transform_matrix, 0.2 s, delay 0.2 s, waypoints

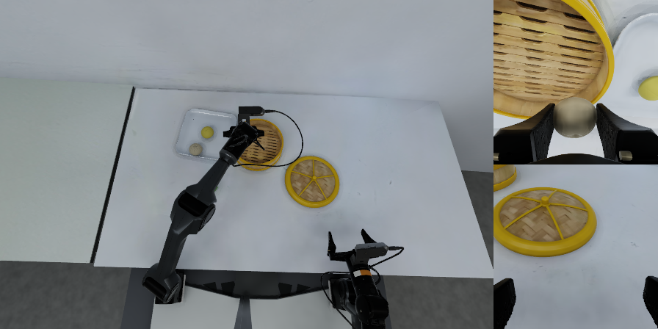R 166 -286 103, 89 3 -46, 9 -99 11, 100. L 528 68 110, 48 7 -87, -7 100 4, 45. Camera 55 38 947, 38 1 -92, 3 -100 0
right matrix: 0.447 0.091 0.890 0.166 0.138 -0.990 0.032 -0.286 0.884 0.108 -0.455 0.103; gripper: 0.100
left matrix: -0.874 -0.074 0.481 0.528 -0.048 0.997 0.067 0.068 -0.484 0.036 -0.874 0.110; gripper: 0.045

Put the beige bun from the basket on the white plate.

left matrix: -0.891 0.183 0.415 0.525 0.184 0.982 -0.039 0.095 -0.415 0.041 -0.909 0.105; gripper: 0.044
